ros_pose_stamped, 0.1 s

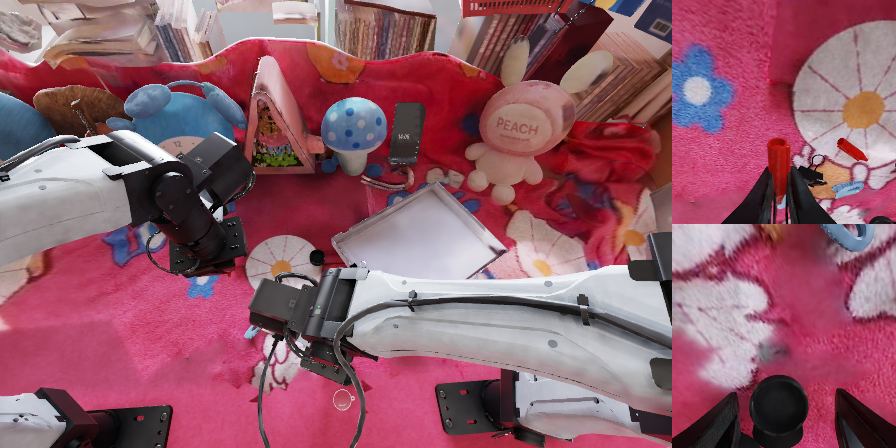R 103 -44 18, 1 0 -100, 91 -41 0, 56. L 230 128 84, 1 -4 -100, 23 -97 4, 10. Camera 35 -26 547, 50 -7 -86, -7 -100 4
right_pose: {position: {x: 0.1028, y: -0.0439, z: 0.0175}, orientation: {x: 0.839, y: 0.544, z: 0.003, w: 0.000}}
right_gripper: {position: 0.0561}
left_pose: {position: {x: 0.2300, y: 0.1278, z: 0.0839}, orientation: {x: 0.993, y: 0.114, z: 0.001, w: 0.021}}
left_gripper: {position: 0.0098}

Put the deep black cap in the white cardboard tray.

right_pose: {position: {x: 0.1004, y: -0.0446, z: 0.0153}, orientation: {x: 0.841, y: 0.541, z: 0.001, w: -0.001}}
right_gripper: {position: 0.0565}
left_pose: {position: {x: 0.2311, y: 0.1280, z: 0.0870}, orientation: {x: 0.993, y: 0.118, z: 0.007, w: 0.023}}
left_gripper: {position: 0.0000}
